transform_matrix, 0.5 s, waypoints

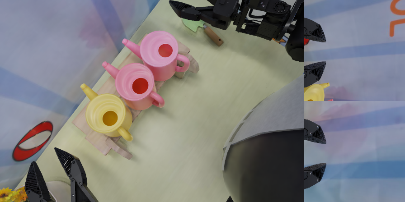R 407 -203 233, 95 23 -20, 23 -97 -2, 45. L 349 302 318, 94 -26 -23, -28 -96 -7, 44. Camera 210 140 764, 11 -14 -98, -77 -64 0
right matrix: 0.196 0.227 0.954 0.407 0.021 -0.974 0.228 -0.203 0.980 -0.025 -0.196 0.233; gripper: 0.045
left matrix: 0.203 -0.284 0.937 0.349 -0.127 -0.957 -0.262 0.302 0.971 -0.066 -0.230 0.318; gripper: 0.044

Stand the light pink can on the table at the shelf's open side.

right matrix: 0.083 0.426 0.901 0.220 0.038 -0.905 0.424 -0.110 0.996 -0.001 -0.091 0.211; gripper: 0.044
left matrix: 0.101 -0.161 0.982 0.205 -0.038 -0.987 -0.158 0.191 0.994 -0.022 -0.106 0.217
